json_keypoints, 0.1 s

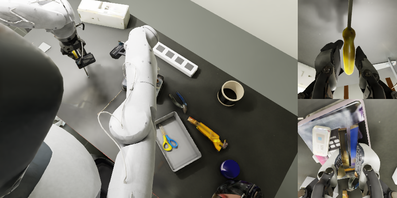R 495 96 74, 1 9 -100, 100 -3 1, 23. L 384 337 121, 0 0 -100, -93 37 0, 18. Camera 154 -204 961, 28 21 -94, 60 -80 0
{"right": {"points": [493.6, 85.0, 193.4, 473.7, 96.8, 73.7, 516.7, 95.7, 74.1]}, "left": {"points": [384.2, 337.5, 240.6, 366.1, 344.3, 120.6, 401.7, 330.1, 120.6]}}

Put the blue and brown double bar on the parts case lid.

{"right": {"points": [494.7, 87.1, 187.5, 485.2, 97.8, 67.9, 505.1, 97.2, 68.0]}, "left": {"points": [384.0, 337.6, 240.5, 374.5, 340.9, 120.5, 393.0, 333.5, 120.5]}}
